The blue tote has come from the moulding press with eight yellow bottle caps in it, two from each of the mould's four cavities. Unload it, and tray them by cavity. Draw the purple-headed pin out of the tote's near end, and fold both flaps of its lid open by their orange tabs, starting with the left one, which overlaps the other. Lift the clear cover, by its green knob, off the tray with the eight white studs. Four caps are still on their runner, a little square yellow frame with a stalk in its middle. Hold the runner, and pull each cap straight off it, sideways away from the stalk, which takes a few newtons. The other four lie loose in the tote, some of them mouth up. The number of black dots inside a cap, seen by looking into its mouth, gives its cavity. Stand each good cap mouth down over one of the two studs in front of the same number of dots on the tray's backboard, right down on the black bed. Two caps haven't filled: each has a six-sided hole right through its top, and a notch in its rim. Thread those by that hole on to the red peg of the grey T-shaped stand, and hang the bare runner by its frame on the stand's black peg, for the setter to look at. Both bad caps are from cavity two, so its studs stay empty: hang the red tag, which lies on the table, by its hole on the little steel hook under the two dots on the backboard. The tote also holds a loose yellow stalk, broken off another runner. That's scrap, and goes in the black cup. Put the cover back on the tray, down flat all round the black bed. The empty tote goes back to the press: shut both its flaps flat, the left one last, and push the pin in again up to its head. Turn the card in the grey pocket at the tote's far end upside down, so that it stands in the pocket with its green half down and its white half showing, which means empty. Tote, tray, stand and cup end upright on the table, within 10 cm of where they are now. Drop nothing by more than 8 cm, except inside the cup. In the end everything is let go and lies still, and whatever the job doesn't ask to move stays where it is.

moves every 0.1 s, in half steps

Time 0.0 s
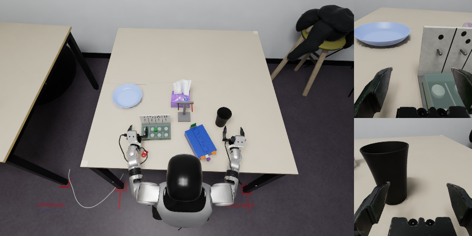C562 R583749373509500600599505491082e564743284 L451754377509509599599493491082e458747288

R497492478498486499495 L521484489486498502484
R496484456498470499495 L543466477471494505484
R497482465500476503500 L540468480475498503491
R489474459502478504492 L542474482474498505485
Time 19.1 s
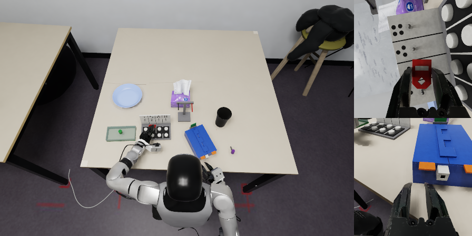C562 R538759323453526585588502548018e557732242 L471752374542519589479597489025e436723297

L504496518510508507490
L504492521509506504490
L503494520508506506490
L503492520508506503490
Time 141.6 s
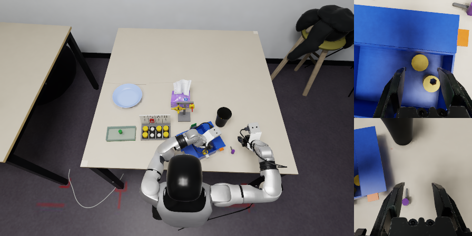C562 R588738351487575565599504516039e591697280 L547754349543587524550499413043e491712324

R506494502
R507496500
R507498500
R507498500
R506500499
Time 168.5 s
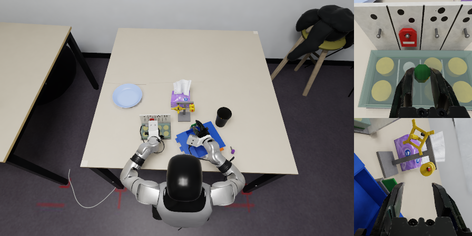C562 R529734370461527588530413539040e572734295 L473756374498557582600500503020e447734302

R525492448486498547500
R535490438487498543493
R543492434489498537493
R543490434491498531500
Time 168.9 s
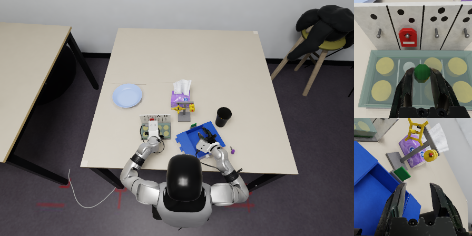C562 R536735360457524587550426546033e575736282 L473756374498557582600500503020e447734302

R540488435491498531494
R542488432492498530495
R544490430491498528500
R527490448494498521500
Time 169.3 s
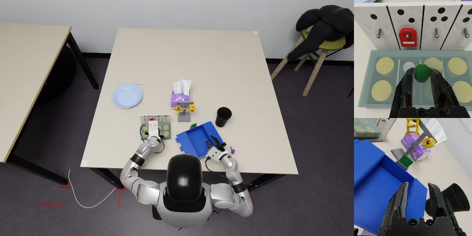C562 R545734349455522586562438548028e577735267 L473756374498557582600500503020e447734302

R526488449496498522494
R532494442493498525494
R545496431490498530500
R532492452493498522500
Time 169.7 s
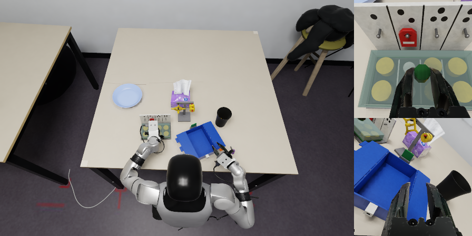C562 R552734340453520586569449550023e575732256 L473756374498557582600500503020e447734302

R533496450492500524500
R538506444488502529500
R543512440487504530500
R540526455484506533493
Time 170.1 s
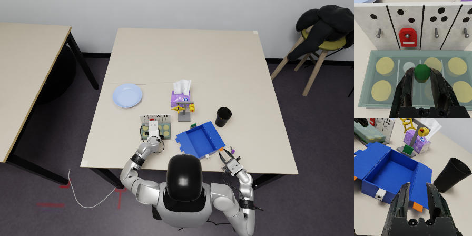C562 R559735332452518586577462551021e572730249 L473756374498557582600500503020e447734302

R537544465480510535493
R527566485475512536500
R514576498476514532500
R504574505477510527500
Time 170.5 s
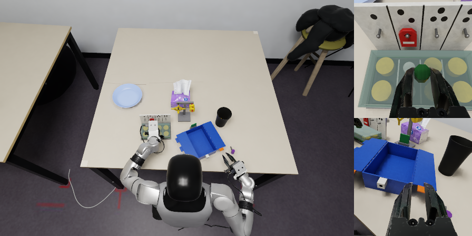C562 R564744331455519588586482548016e569731248 L473756374498557582600500503020e447734302

R499566504479510521500
R498558503481508515500
R496550502484506511500
R496542499487504507500
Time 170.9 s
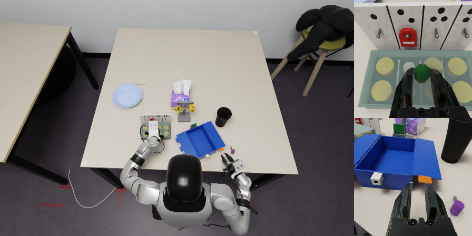C562 R564752334458521589590494544016e568734251 L473756374498557582600500503020e447734302

R495536496488502506500
R494532495489502504500
R494530495488502503500
R495530494488502503500
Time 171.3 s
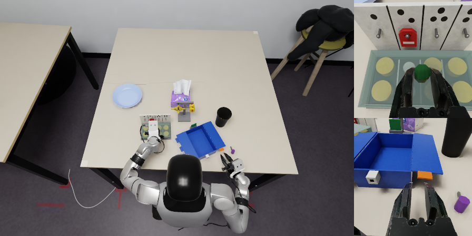C562 R564756335460522589591500541016e568736253 L473756374498557582600500503020e447734302

R495530494489500501500
R495528494492500501500
R494522491493500500500
R494516488494498498500
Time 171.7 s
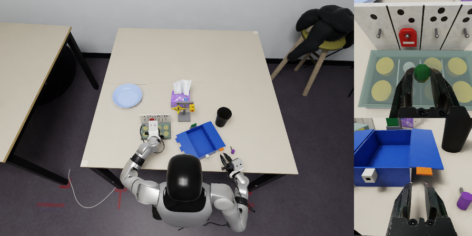C562 R565758336460523589592503540016e568736253 L473756374498557582600500503020e447734302

R494512488495498496500
R494512488495496496500
R494512488495496496500
R494514488495498496500
R494510491
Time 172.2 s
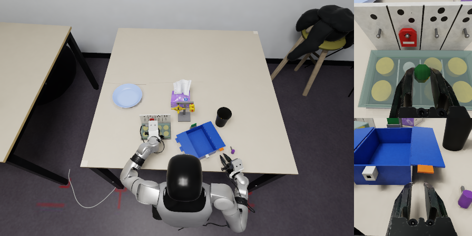C562 R564759335460525588591502540016e567736253 L473756374498557582600500503020e447734302

R496506495
R497502498
hold
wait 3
R491504521 L500502500
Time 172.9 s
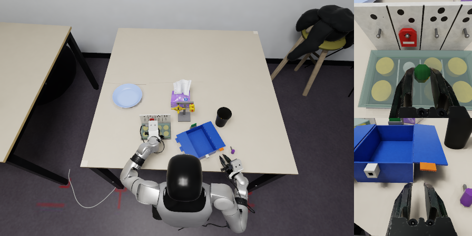C562 R563759335460525588591502541016e567736253 L473756374498557582600500503020e447734302

R483510545 L500506500
R484512543 L500508500
R491514526 L500510500
R497506508 L497510500
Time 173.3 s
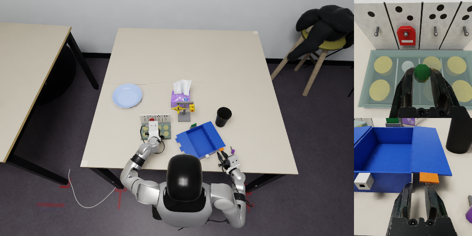C562 R561760341460525588591502541016e568738258 L474757374498557582600500503020e448734302

R499498502 L497510500
R500486500 L496510499
R500474500 L497506500
R500464503 L497504500
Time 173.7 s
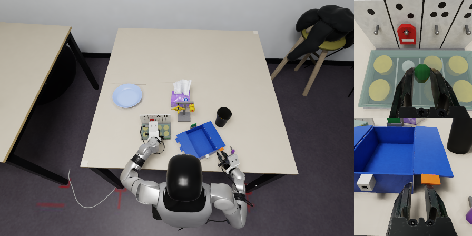C562 R561759340460528587591500542016e568738257 L474758374498557582600499503020e448735302

R499456502 L498504499
R490456500502502507500 L497504500
R480458497503502510500 L497504500
R472470494503500510500
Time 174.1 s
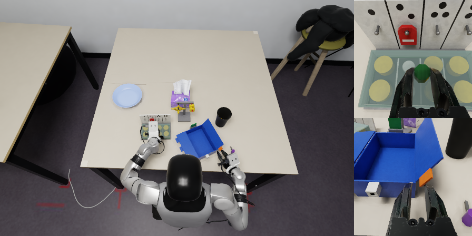C562 R560754339461529588591499541016e569736255 L473758374498557582600500503020e448735302

R469478491504500508500
R469490491501500508500
R470496490500498507500
R492502497501498506509
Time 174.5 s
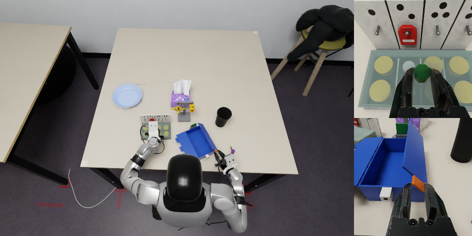C562 R555752338461527588591500540018e568736253 L473758374498557582600500503020e448735302

R515504504501498506509
R519510505499500504508
R518512503
R514508495
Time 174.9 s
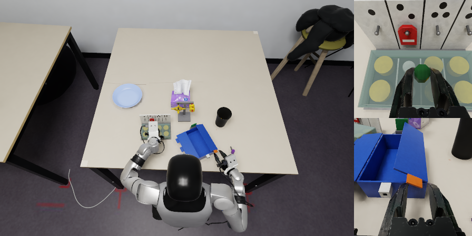C562 R557755338460528587591501542027e568735253 L473758374498557582600500503020e448735302

R510500490
R514496463
R518496441
R512492454505502504500
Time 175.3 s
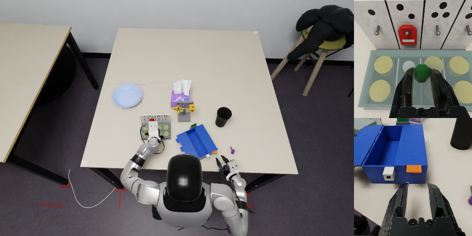C562 R559756330461530587591501541027e566733247 L473758374498557582600500503020e448735302

R485490463508500503494
R460494460506500505494
R446502449
R434506457503498500495
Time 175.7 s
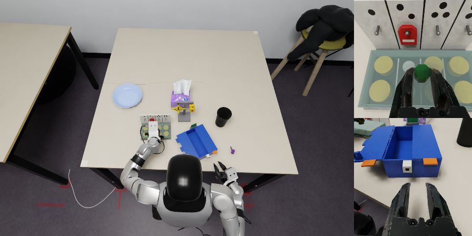C562 R554756322461527588592503540021e560730241 L473758374498557582600500503020e448735302

R428508465503498500495
R428508472
R451506482
R457504497
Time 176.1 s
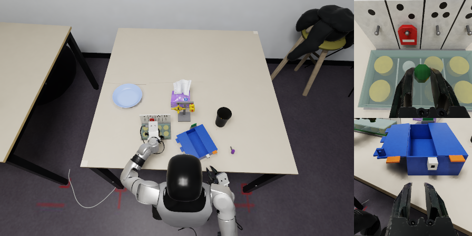C562 R544758318461526588592501540017e554728237 L473758374498557582600500503020e448735302

R460506507
R458508508
R464508508
R470506507
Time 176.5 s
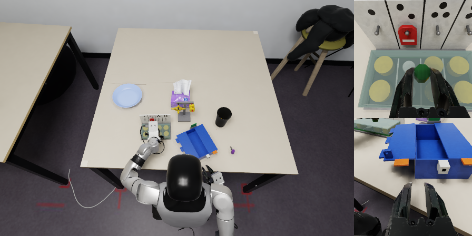C562 R539759320461526588592501540017e551730238 L473758374498557582600500503020e448735302

R472504507
R475504506
R476504505
R476504505
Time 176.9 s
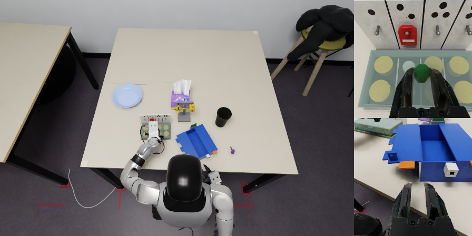C562 R536759321461526588592500540017e550731238 L473758374498557582600500503020e448735302

R478504503
R483502502
R487502500
R490502500
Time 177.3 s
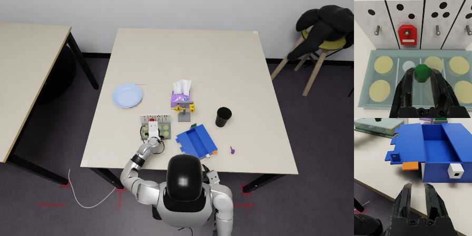C562 R535760321461526588591500540017e549731239 L473758374498557582600500503020e448735302

R490500500
R492500501
R492500501
R493500500
